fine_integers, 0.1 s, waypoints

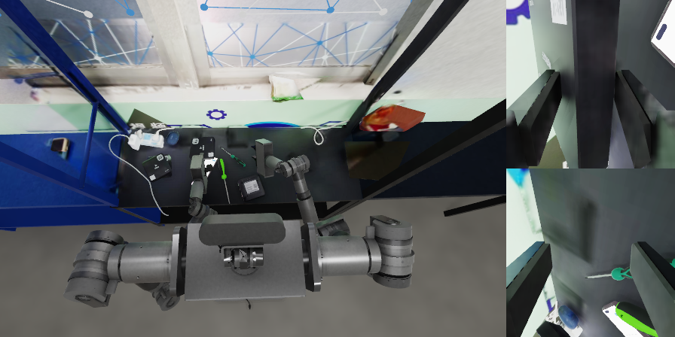R 481 -43 92, 56 37 -75, -79 -5 -61, 41. L 451 196 109, 87 1 -49, -49 -2 -87, 27. Camera -10 -11 1280, 33 -2 -95, -3 -100 1
48078,-4299,9185,-18618,15601,-2659,4054,45106,19572,10944,-16002,15556,-9269,2715

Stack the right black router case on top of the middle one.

47361,-1337,9250,-17110,19269,-1490,4012,41771,27400,11808,-18271,12514,-7262,1565
